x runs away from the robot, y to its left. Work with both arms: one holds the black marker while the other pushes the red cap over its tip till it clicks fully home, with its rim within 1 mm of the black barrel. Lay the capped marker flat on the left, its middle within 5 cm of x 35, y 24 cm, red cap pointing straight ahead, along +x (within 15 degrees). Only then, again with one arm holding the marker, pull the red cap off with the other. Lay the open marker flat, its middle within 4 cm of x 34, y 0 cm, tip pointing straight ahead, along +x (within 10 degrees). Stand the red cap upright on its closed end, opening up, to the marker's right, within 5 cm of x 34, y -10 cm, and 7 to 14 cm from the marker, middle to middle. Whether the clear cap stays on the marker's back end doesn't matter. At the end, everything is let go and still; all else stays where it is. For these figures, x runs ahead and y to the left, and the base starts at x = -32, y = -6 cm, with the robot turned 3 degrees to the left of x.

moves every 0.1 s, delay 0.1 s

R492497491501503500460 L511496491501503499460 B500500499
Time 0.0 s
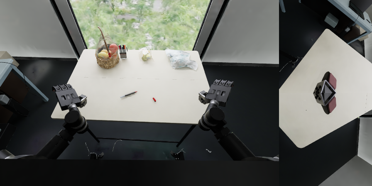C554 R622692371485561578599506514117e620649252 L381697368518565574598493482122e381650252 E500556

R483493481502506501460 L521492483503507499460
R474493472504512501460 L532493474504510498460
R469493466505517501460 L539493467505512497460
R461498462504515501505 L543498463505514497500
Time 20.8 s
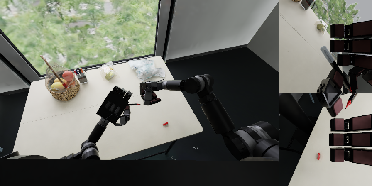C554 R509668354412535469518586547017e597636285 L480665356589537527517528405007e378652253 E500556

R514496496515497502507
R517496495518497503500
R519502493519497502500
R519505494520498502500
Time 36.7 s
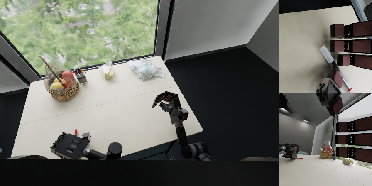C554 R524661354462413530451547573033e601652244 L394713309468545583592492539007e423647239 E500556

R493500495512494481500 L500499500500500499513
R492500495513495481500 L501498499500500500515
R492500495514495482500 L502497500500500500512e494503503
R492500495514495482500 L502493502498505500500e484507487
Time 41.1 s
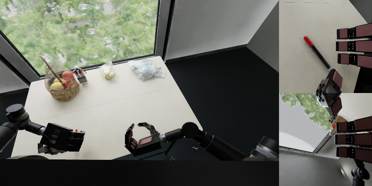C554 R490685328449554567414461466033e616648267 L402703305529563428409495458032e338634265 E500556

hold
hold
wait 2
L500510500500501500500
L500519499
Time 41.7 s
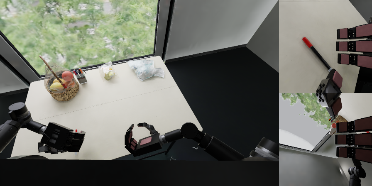C554 R490685328449553567414463464033e614649265 L402705305528563427408495461032e341634269 E500556

L501518500500501500500
Re493503492 L501516500
Re492503490 L501512500
L501508500
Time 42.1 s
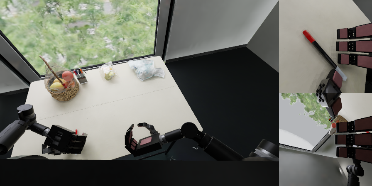C554 R490685328449553567414463464033e613649264 L403711305527563427408495461032e347635274 E500556

L500506500
L500504500
L500503500500500500477
L500503500500500500477
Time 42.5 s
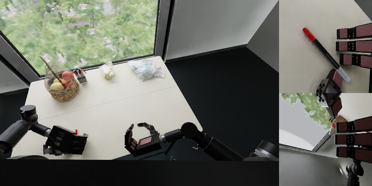C554 R490685328449553567414462464033e613649264 L403714305527563427408495461020e350636276 E500556

hold
hold
hold
hold
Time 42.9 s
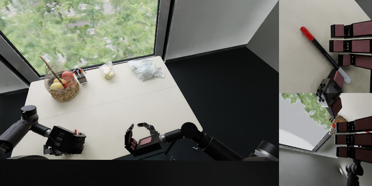C554 R490685328449553567414463464033e613649263 L403714304527563427408495462007e350636276 E500556

L500498500
L500496500
Re496501495 L501487500
Re496501495 L502479500
L507468501498501502500
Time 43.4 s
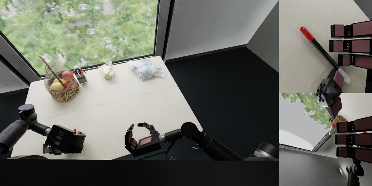C554 R490685328449553567414463464033e612649262 L403710305527563427408495462008e346635273 E500556

L514458503496501503500
L523456505496501503500
L530456506494502505500
L536458508492503506500
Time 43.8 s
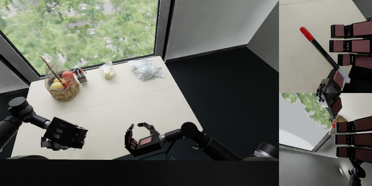C554 R490685328449553567414463464033e612650262 L411692306522558422408486464008e339633268 E500556

L539461510491502506500
L542464511491502506500
L543466510491503506500
L545468511491503507500
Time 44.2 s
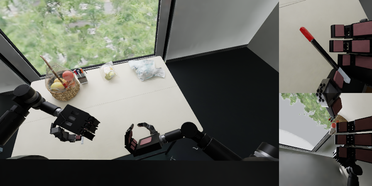C554 R490685328449553567414463464033e611650262 L431673310513545412409469471008e346631280 E500556

L547470511490503507500
R495500498 L548471511489503507500
R489500496 L548472510489503508500
R484499494 L551473509489503508500
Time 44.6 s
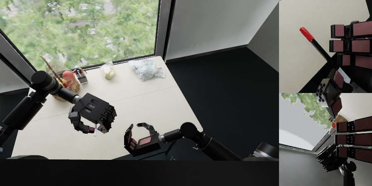C554 R488685327449553567414463464033e610650262 L449662313505531405413455480008e359628294 E500556

R482498493 L552475507489503508500
R479496493 L553480504489504508500
R477494494 L554484501488504508500
R480491496 L545497494490502507500
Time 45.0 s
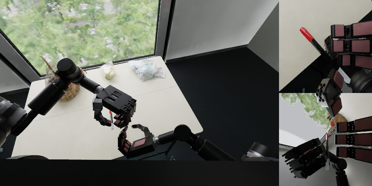C554 R480684325449553567414463465033e605649261 L471653316498514401419441493008e380621307 E500556

R483489499 L537510488492502506500
R487489502 L522515487495502503500
R491488504 L511516487
R495489505 L503510493
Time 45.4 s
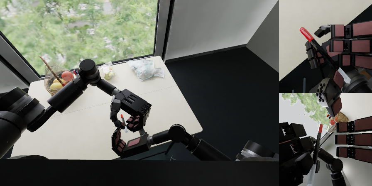C554 R473679325449554567414463465033e599648263 L485657311495504400423436502008e396619310 E500556

R497491505e495499500 L500502498e505506494
R499495502e496500498 Le505505495
hold
hold
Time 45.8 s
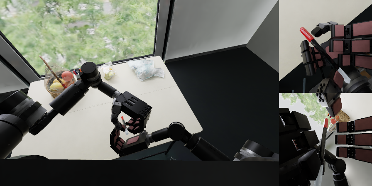C554 R472676326449553567414463464033e598648263 L485658310495503400424436502008e398620308 E500556

hold
hold
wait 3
R500495504
R500489507
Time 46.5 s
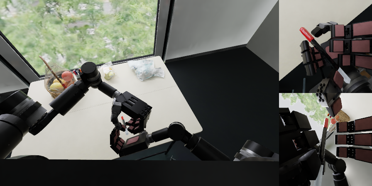C554 R472676326449553567414462464033e598648264 L485658310495503400424436502008e398621308 E500556

R500488508
R500490507
R500492505
R500493504
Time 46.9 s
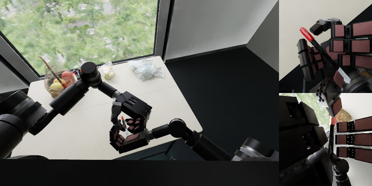C554 R472671329449553567414462464033e598647266 L485658310495503400424436502008e398621308 E500556

R499495503
R499496502
R498498501500500501492
R497499500500500501492
